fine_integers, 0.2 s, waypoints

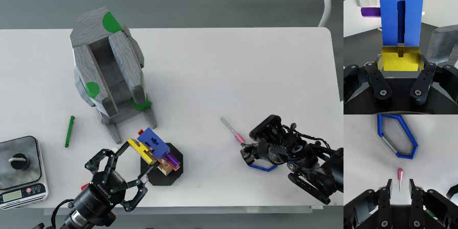R 382 -209 64, 32 28 -90, -66 75 0, 37. L 280 92 377, 70 -67 25, 69 72 -2, 66. Camera 141 18 1183, 28 1 -96, 2 -100 0
38235,-20871,6366,-9523,25491,2144,3690,28002,9206,37684,4873,12580,-6579,6602

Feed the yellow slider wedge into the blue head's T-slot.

38244,-20847,6376,-9522,25491,2141,3630,28100,9011,37189,4894,12517,-6597,2461
